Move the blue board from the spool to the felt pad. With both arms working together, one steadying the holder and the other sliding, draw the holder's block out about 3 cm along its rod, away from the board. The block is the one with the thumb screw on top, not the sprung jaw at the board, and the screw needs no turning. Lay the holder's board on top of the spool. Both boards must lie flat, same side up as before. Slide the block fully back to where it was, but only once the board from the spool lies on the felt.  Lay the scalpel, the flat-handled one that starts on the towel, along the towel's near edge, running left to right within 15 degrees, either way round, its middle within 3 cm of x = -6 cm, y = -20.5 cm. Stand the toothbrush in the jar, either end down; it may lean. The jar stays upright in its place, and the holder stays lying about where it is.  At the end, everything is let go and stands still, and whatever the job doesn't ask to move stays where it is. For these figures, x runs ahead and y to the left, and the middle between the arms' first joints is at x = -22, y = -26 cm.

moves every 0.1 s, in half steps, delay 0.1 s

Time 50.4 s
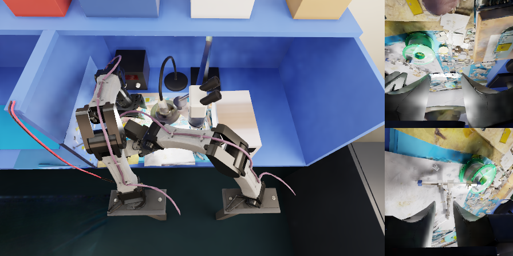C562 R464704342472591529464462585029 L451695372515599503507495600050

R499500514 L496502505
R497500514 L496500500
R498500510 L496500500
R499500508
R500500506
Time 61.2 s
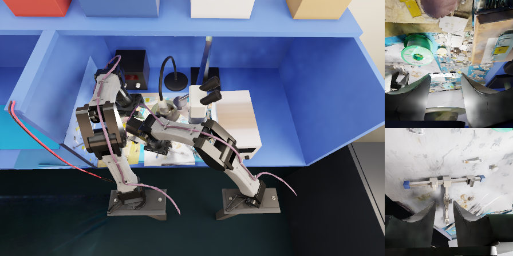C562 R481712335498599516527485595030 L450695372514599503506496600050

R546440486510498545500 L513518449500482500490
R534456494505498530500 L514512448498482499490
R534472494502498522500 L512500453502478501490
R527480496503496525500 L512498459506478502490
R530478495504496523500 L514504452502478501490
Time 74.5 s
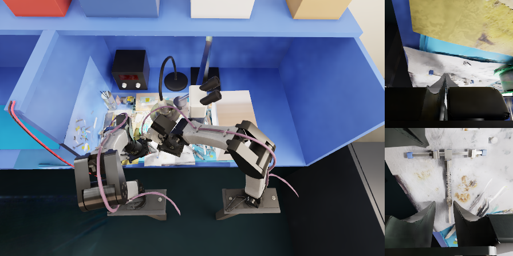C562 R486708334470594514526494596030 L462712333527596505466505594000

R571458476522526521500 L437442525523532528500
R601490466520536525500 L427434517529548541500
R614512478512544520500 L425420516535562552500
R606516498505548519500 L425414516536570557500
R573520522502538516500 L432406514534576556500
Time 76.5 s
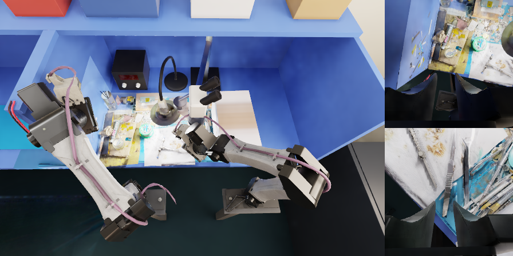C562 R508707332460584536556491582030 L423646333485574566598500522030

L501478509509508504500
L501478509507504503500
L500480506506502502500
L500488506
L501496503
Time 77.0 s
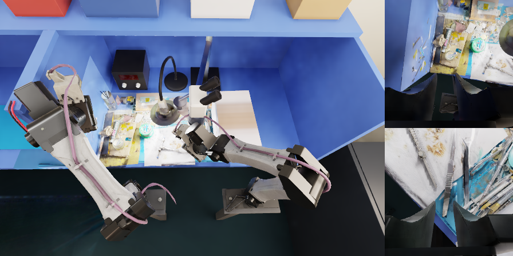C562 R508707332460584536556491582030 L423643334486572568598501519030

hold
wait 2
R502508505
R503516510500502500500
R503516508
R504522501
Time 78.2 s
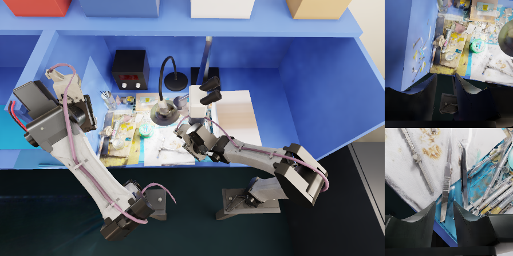C562 R508710334458582538558492581030 L423643334486572568598501519030

R506524496497498492500
R506518496497498492500
R503514497498498495500
R503512497
R503512497
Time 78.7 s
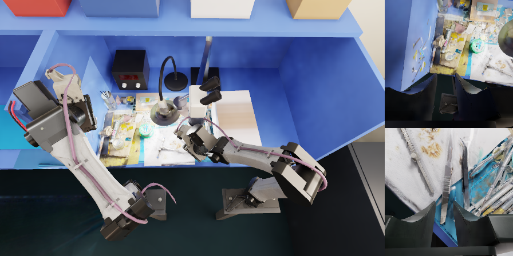C562 R509711334459583538558492581030 L423643334486572568598500519030

R503512497
R503510499
R501508498
R501506498
R501506498
R503506499499500497470
R503506499499500497470
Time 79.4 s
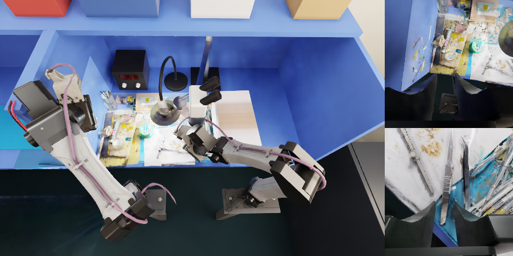C562 R508712333459583537557492582013 L423643334486572568598501520030

R503504499501500498488
R503502499501500498490
R503502499501500498490
R503502499501500498490
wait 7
R501488498
R500474496
R494454493500498500491
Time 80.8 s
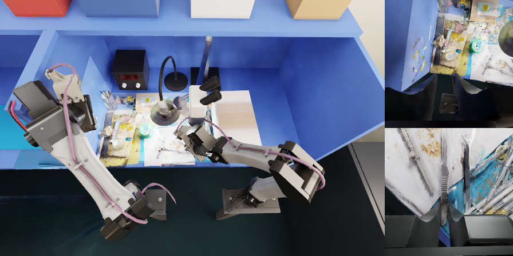C562 R509713333461584537557491581011 L423643334486572568598501520030

R483436493501492503491
R468416494505486510491
R453396499509480516491
R443398497509470521491
R439412491507460520491
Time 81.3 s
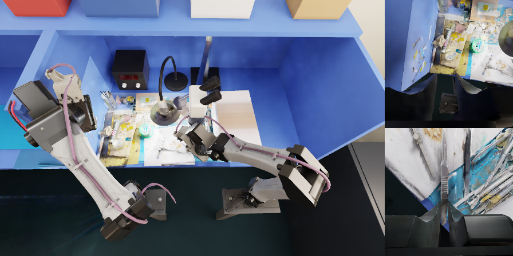C562 R511705330464588533552489585010 L423643334486572568598501520030

R443436482504450517491
R443448476502446516491
R449454482504458519491
R451456483502460518491
R453458484502462516491
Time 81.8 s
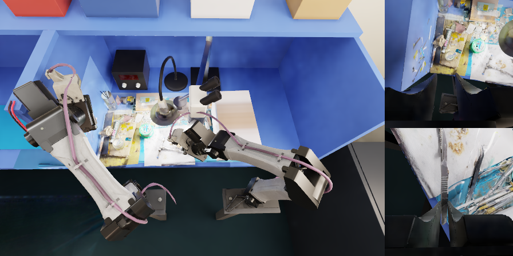C562 R507702327457587523531491595010 L423643334486572568598501520030

R451458483502462516491
R451460483501462515491
R453464482499462514491
R453464482499462514491
R456462485501468515491
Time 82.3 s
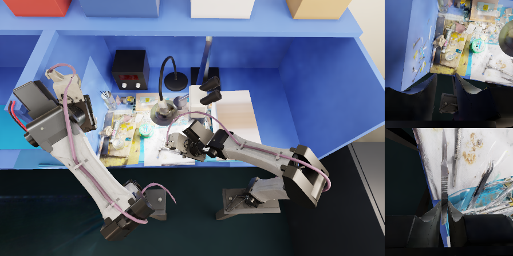C562 R504702325453587513512492599010 L423643334486572568598501520030

R459462488501476515491
R463462490501484515491
R466462493499488513491
R468464494499492513491
R467464496499492513491
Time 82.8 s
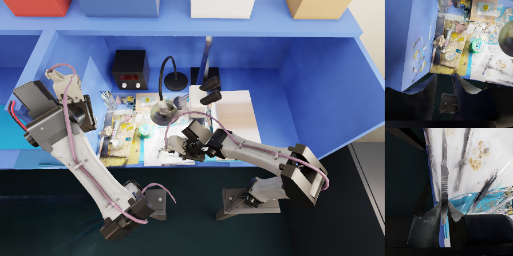C562 R503702324451587510505492600010 L423643334486572568598501520030

R467464496501492515491
R475470497499494513491
R486482497499496508491
R490486498
R496490500
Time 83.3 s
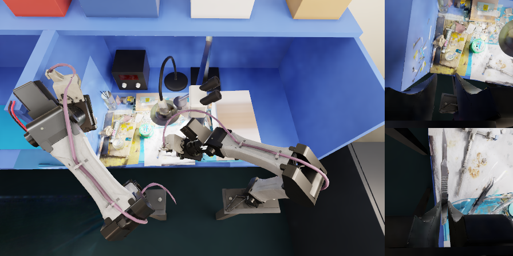C562 R499698323447584507502493600010 L423643334486572568598501520030

R497492501
R499494502
R499494502
R499496502
hold
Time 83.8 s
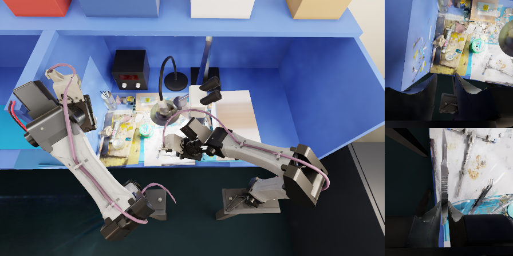C562 R499697323446584507502492600010 L423643334486572568598501520030

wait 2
R504520501
R507538503
R511542500
R524560492495502492491
R523562496495502492491
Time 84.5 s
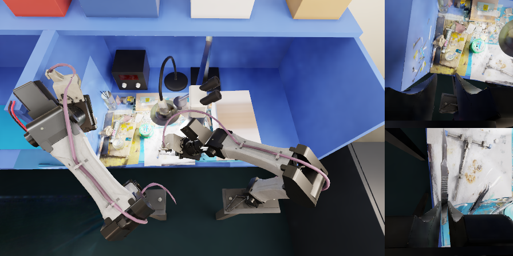C562 R497699325442581510502489599010 L423643334486572568598501520030

R525564497493502491491
R526560495494502489491
R524556492493502491491
R524552494493502491491
R524554492493502491491
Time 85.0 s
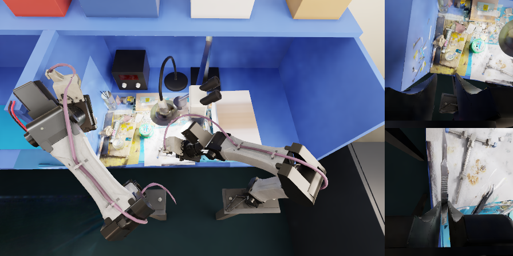C562 R498703325442581510501489599010 L423643334486572568598501520030

R524554492491502490491
R524554492491502490491
R522552493493504491491
R524548494493504491491
R526542493491504490491
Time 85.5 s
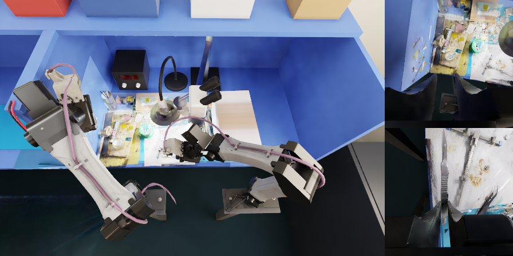C562 R497706325442581509500489599010 L423643334486572568598501520030

R526538493493504491491
R524536494493504491491
R524536494493504491491
R524536494493504491491
R521530495495504492491
R511516498
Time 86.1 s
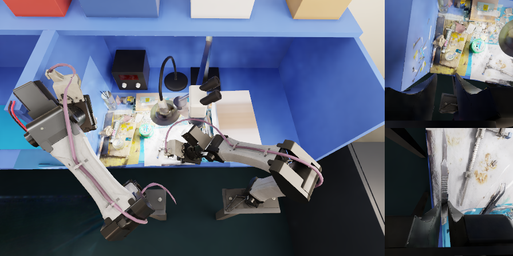C562 R500710324445583508501491600010 L423643334486572568598501520030

R504506501
R503502503
hold
hold
R502502501500500500525
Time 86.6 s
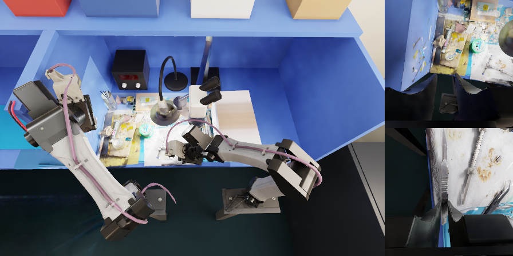C562 R500711324446584508501492600010 L423643334486572568598501520030

R500502500500500500525
R500502500500500500519
R501500498
hold
hold
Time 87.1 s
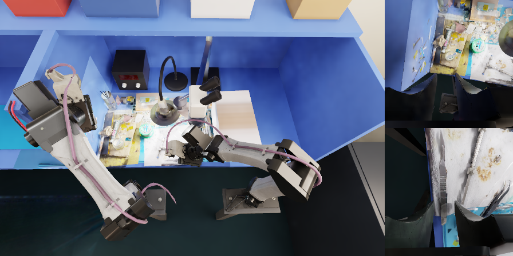C562 R500711324446584508501492600034 L423643334486572568598501520030

hold
hold
R492480505503500503500
R482460512505500508500
R482446512505500508500
R482432512505500508500
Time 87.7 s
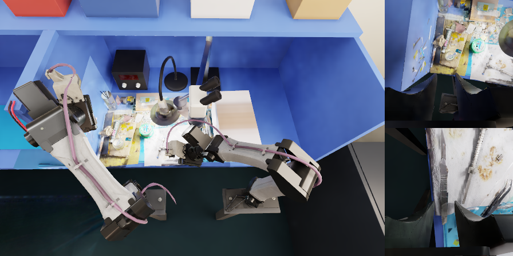C562 R501710323447584507501493600034 L423643334486572568598501520030

R480424514507500509500
R480424514507500509500
R484424509505500508500
R486422503504500506500
R490408492504500506500
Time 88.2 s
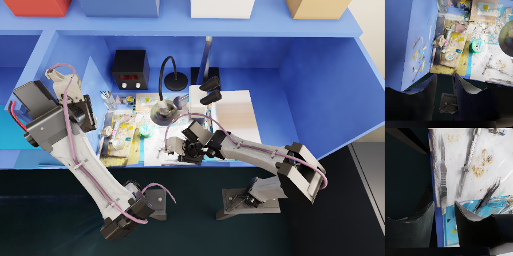C562 R501702323448585506501494600034 L423643334486572568598501520030

R494398483504500506500
R489416489505500508500
R482440497507500509500
R485466501506500507500
R488474498504498506500
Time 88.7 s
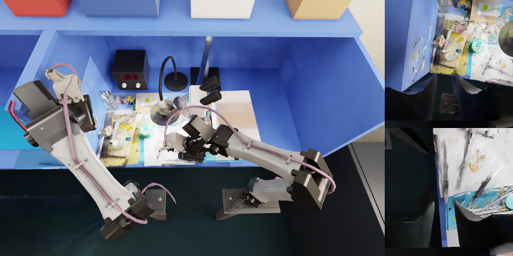C562 R502692322448585507503493600034 L423643334486572568598501520030

R487472499504498506500
R487474499504498506500
R487474499504498506500
R492482499
R496490499
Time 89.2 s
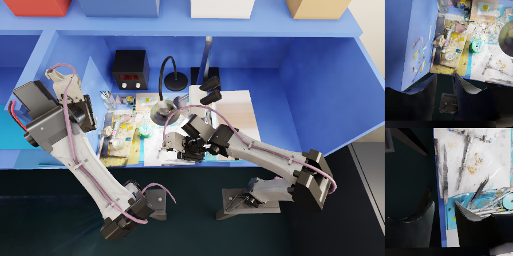C562 R501689321446584508502492600034 L423643334486572568598501520030

hold
hold
hold
hold
hold
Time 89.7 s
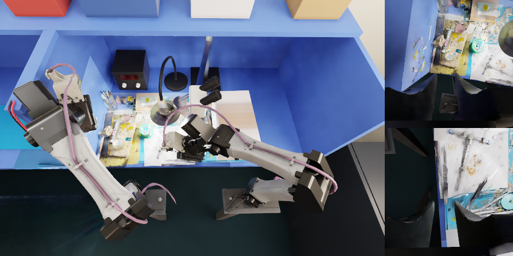C562 R500689321446584508502492600034 L423643334486572568598501520030

hold
hold
hold
hold
hold
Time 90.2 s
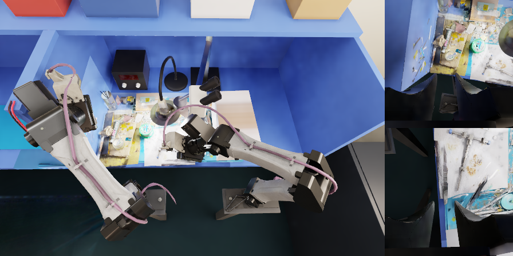C562 R500689321446584508502492600034 L423643334486572568598501520030

hold
hold
hold
hold
hold
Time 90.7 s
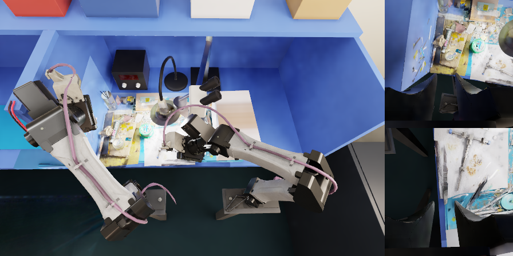C562 R500689321446584508502492600034 L423643334486572568598501520030

done
